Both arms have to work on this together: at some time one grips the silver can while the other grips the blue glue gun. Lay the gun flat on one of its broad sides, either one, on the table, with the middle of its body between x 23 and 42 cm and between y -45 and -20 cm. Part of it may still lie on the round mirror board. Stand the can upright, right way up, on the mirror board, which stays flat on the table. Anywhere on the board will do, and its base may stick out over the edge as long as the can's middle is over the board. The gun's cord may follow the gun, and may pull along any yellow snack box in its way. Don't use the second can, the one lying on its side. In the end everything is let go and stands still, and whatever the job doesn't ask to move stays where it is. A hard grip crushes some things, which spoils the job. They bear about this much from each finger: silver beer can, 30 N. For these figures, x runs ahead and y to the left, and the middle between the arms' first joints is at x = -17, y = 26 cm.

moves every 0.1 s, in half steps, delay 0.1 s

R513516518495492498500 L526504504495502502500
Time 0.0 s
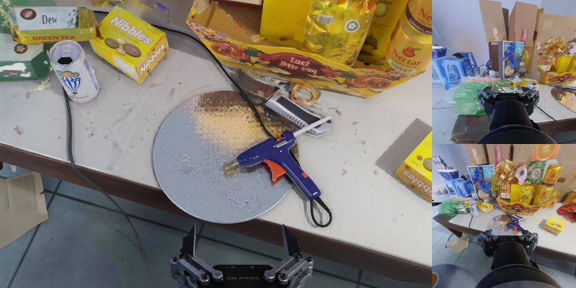C563 R505634287500556583600501500104e461596149 L388636352540527588591498459104e326613202

R526530534488484497500 L552508507490502507500
R535538543485480496492e642506532 L571498512489504505500e489534562
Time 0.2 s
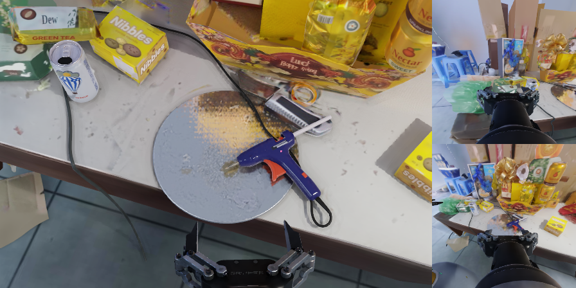C563 R507637291495560580600500506104e470597151 L392638353539532586591499459104e326615205

R538540544485480496492e644492538 L575498510489504505500e484534575
R539546544482480495490 L577498509490506507500
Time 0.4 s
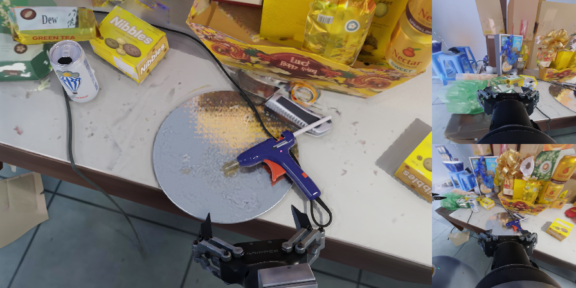C563 R510639294492563577599499512100e480597154 L397639354539536585591499459104e327617209

R538544544483480497494 L577500509487506506500
R538542544485480496492 L572500514487504506500e524538577
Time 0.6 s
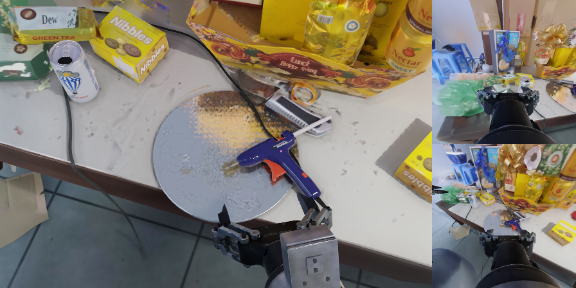C563 R514643299487568572598498519094e494596160 L404640354539542582590500457104e328621216

R539544544485482496494e617460565 L572502514489502505500e469526626
R539544542483482497492e615448571 L574504513490504507500
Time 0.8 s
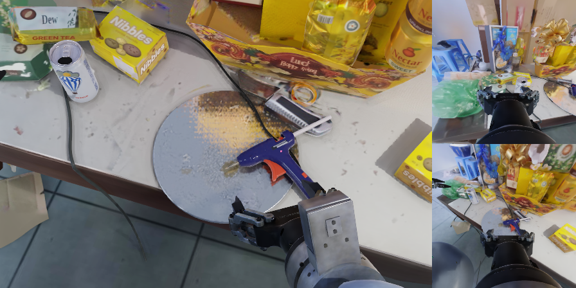C563 R518648305481572567596499528089e509593168 L412641356538548579591498458104e327625230

R542546540482480495495 L576506512489508509500
R527528525490488498500 L548498509496506506500e460484635
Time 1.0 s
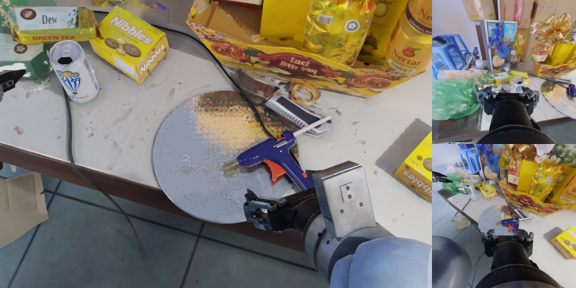C563 R521653309478577560593499536084e518589175 L420642356538553576590498456104e321625246

R523524522492492497495 L540498510499506507500e490490594
R515528524490490498500e552464551 L542510505493504508500
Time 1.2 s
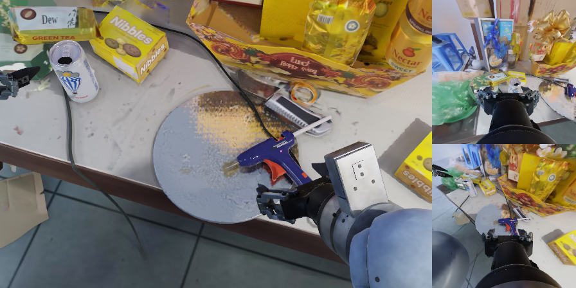C563 R523655311477578558592499538083e524586181 L423642357538555575589500455104e320624257

R524524529492490497500e553460555 L542504510494502505500
R517518514495494498500 L527500507e503488560
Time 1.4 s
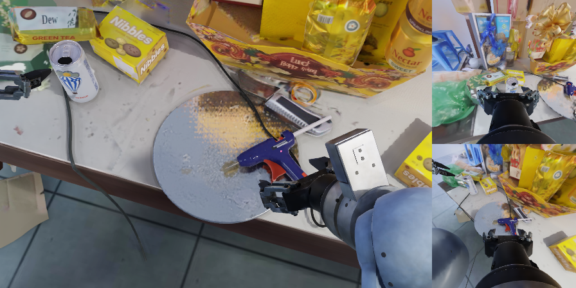C563 R525657314476580555591499542080e528583185 L427643358537558573589500454104e321623264

R507518510497496499500 L520504506498502501500e498486549
R503518512497496499500 L518508510497502503500
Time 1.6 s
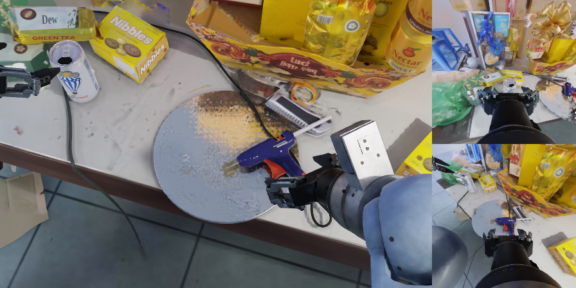C563 R526659315475581553590499543080e530582188 L429643358538558572589500454104e322623269

R504516514e517486523 L517508508
R503512512497498499500e518482520 L516506506e498486540
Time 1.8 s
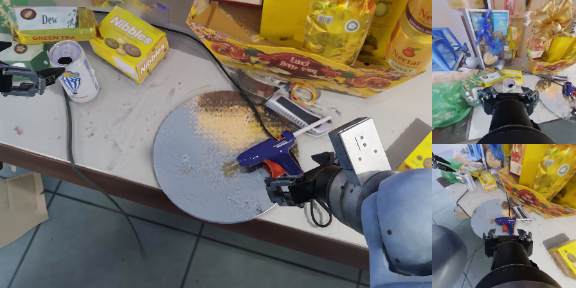C563 R526661317474581553590500544080e531582190 L431644359537559571589500454104e322622272

R505512506 L511508506498502501500e489478549
R505510506 L509504509
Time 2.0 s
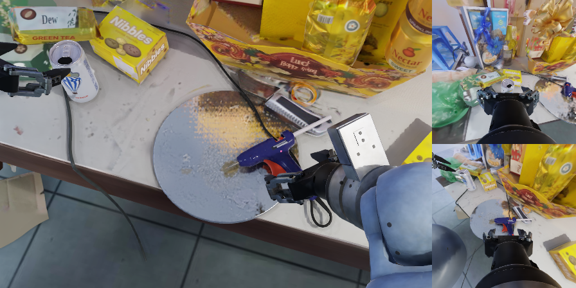C563 R526662317475582552589499545080e532581192 L432645359538560571588500453104e322621275

R503510507498498501500 L510504507499500503500
R499512507e510492517 L511508504e500484539
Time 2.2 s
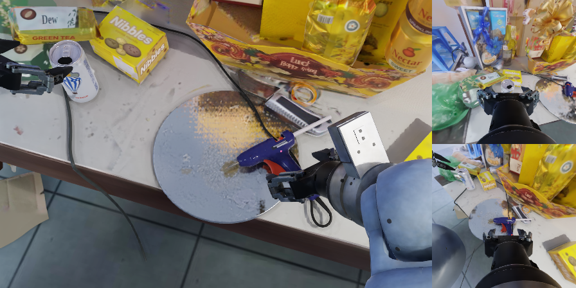C563 R527663318474582551589500545080e533581193 L433645360537560571588500453104e322620278

R501510508e511488515 L511506504e492474550
R505506502 L502500505
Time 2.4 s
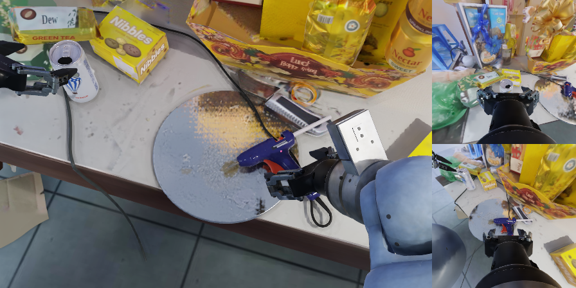C563 R526664319474582551589500546080e534580194 L434646360537561570588500453104e322618281

hold
hold
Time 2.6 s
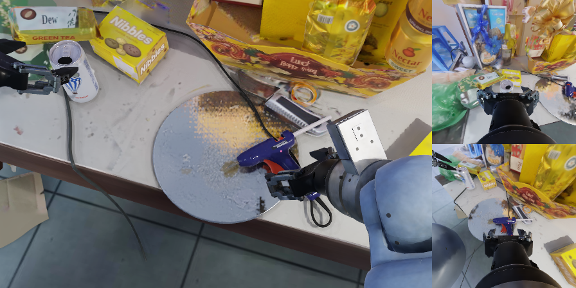C563 R526664319474582551589500546080e534580195 L434646360537561570588500453104e321617283

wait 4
R496514506499496498500 L504520509
R493530514 L509540516
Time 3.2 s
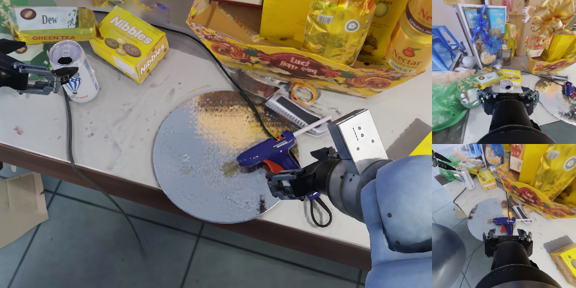C563 R527665319474583550589499546080e534581196 L435647361537560571588500453104e322617283

R488536517501496502500 L508548518e501484530
R487534515 L510544517e501480537
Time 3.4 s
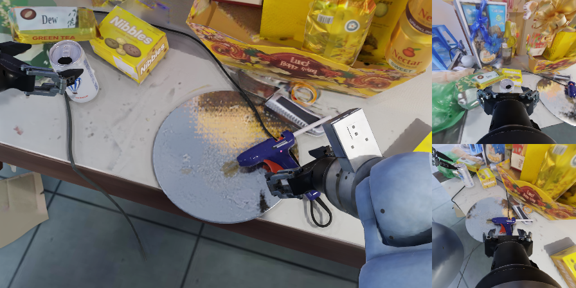C563 R526669321473582550588499548080e533583198 L436652362537561570588499453104e322616285

R492524512 L506530519499502503492
R492518510e503504516 L506526513499500503492
